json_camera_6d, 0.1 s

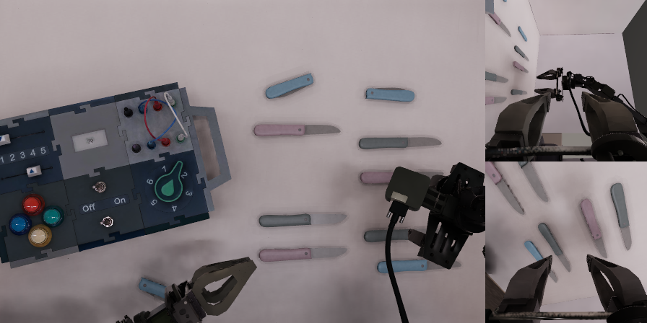R 294 88 798, -11 10 99, 41 -90 14, 59. L 3 140 645, 84 -52 14, 10 -9 -99, 44. Camera 844, 11 -9 -99
{"right": {"position": [0.294, 0.088, 0.798], "rotation": [-0.904, -0.423, -0.059, 0.412, -0.900, 0.142], "gripper": 0.059}, "left": {"position": [0.003, 0.140, 0.645], "rotation": [-0.528, -0.849, 0.024, 0.103, -0.092, -0.990], "gripper": 0.044}}

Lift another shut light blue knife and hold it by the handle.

{"right": {"position": [0.291, 0.039, 0.795], "rotation": [-0.840, -0.540, -0.049, 0.531, -0.838, 0.125], "gripper": 0.060}, "left": {"position": [0.004, 0.140, 0.645], "rotation": [-0.529, -0.849, 0.023, 0.103, -0.091, -0.991], "gripper": 0.044}}
